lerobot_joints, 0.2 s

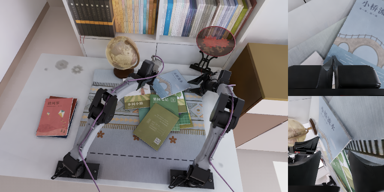R joints -19 138 101 -21 -52 36, 528 -303 51, 55 64 -53, -33 -41 -85, 61. L joints -31 148 123 -13 0 0, 565 -63 40, 67 -41 -62, -52 -86 1, 0. Camera -100 -35 966, 50 2 -87, 7 -100 2
{"right_j1.pos": -18.8, "right_j2.pos": 138.4, "right_j3.pos": 100.9, "right_j4.pos": -21.4, "right_j5.pos": -51.7, "right_j6.pos": 36.5, "right_grip.pos": 70, "left_j1.pos": -31.2, "left_j2.pos": 147.9, "left_j3.pos": 122.8, "left_j4.pos": -13.1, "left_j5.pos": 0.0, "left_j6.pos": -0.3, "left_grip.pos": 0}

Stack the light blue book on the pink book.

{"right_j1.pos": -18.0, "right_j2.pos": 139.5, "right_j3.pos": 98.4, "right_j4.pos": -18.9, "right_j5.pos": -51.5, "right_j6.pos": 37.6, "right_grip.pos": 69, "left_j1.pos": -31.4, "left_j2.pos": 149.5, "left_j3.pos": 121.0, "left_j4.pos": -12.4, "left_j5.pos": 0.2, "left_j6.pos": -0.1, "left_grip.pos": 0}
